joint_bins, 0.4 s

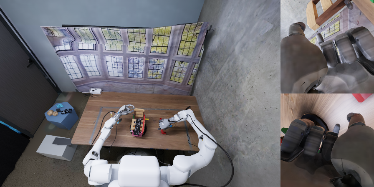R joints 6 -65 -68 -91 -94 70 -42, 447 -223 118, 27 0 -96, 0 -100 0, 25, tips -52 -151 232, -49 -184 232, -23 -147 130, -4 -151 127, 16 -156 123. L joints 43 33 24 -81 -35 -23 -23, 570 73 279, -12 -99 2, 98 -12 -14, 35, tips -70 144 224, -69 188 224, -30 149 127, -9 149 125, 11 154 120. Camera -87 5 1293, 65 0 -76, 2 -100 1

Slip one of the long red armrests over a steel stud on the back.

138 136 94 151 108 101 103 66 128 128 128 128 128 128 128 128 128 128 128 128 128 128 128 128 128 128 128 128 128 128 100 128 128 128 128 128 128 128 128 128 128 128 128 128 128 128
